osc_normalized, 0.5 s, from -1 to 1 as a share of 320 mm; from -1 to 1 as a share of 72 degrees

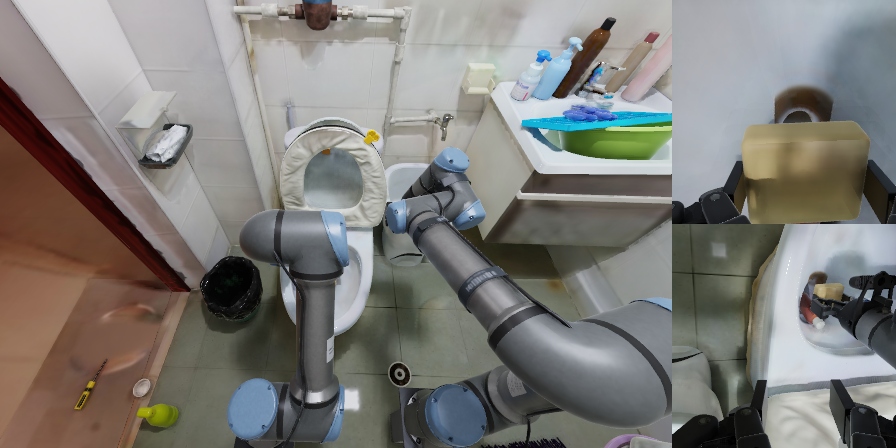R 521 -139 638, 10 29 -95, -8 95 29, 44. L 515 88 248, -14 -3 -99, -6 100 -3, 76. Camera -65 45 1371, 62 1 -79, 3 -100 1

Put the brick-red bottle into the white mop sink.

[0.000, 0.000, 0.000, 0.000, 0.000, 0.000, -0.01, -0.043, 0.066, 0.401, 0.000, 0.000, 0.000, 0.18]
